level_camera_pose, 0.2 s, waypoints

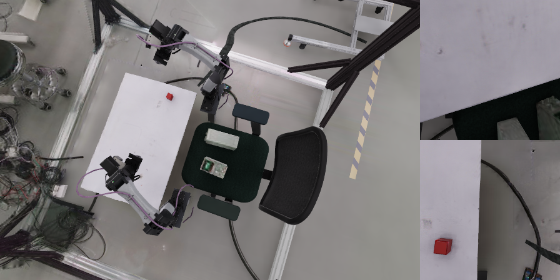R -263 1069 622, -48 87 13, 27 0 96, 90. L -387 1141 54, 2 94 34, 41 -31 86, 90. Camera 1391, -1 99 16, 100 1 0
R434767405452587513527500596090 L403785263502594534541469586090

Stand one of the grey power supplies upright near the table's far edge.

L434794277533592522532468589090
